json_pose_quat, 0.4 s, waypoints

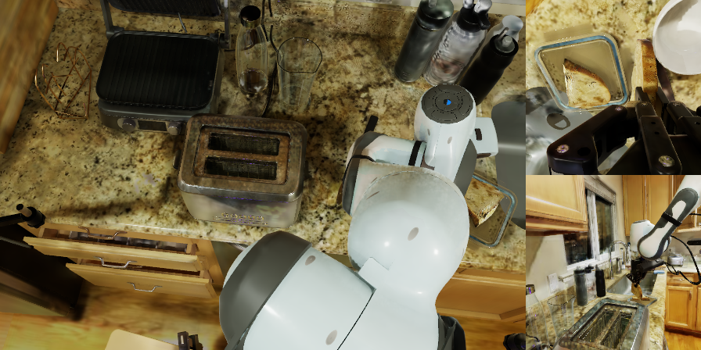R 575 -254 160, 17 -24 -95, 50 86 -13, 10. Camera 93 -14 1056, 40 11 -91, 26 -97 0
{"arm": {"position": [0.575, -0.254, 0.160], "rotation": [0.115, 0.250, 0.956, -0.098], "gripper": 0.010}}

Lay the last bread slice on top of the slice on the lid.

{"arm": {"position": [0.588, -0.286, 0.154], "rotation": [0.132, 0.049, 0.958, -0.250], "gripper": 0.000}}
